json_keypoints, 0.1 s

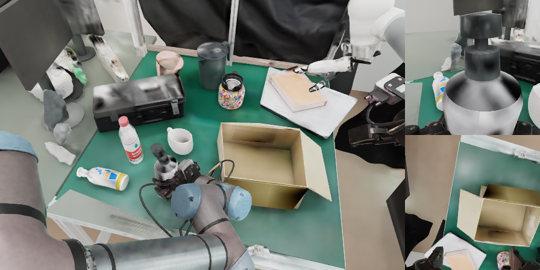R 375 -357 433, 49 1 -87, -1 100 0, 87. L 487 122 133, 57 69 -45, 77 -64 0, 71. Camera 0 -1 892, 65 0 -76, 0 -100 0
{"right": {"points": [315.9, -358.3, 537.6, 375.3, -411.0, 432.8, 374.1, -303.7, 433.1]}, "left": {"points": [418.8, 39.8, 186.8, 522.2, 93.0, 132.7, 452.7, 151.2, 133.0]}}

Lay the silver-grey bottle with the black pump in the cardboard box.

{"left": {"points": [415.2, 22.0, 265.5, 485.2, 82.3, 184.9, 446.0, 113.9, 190.4]}}
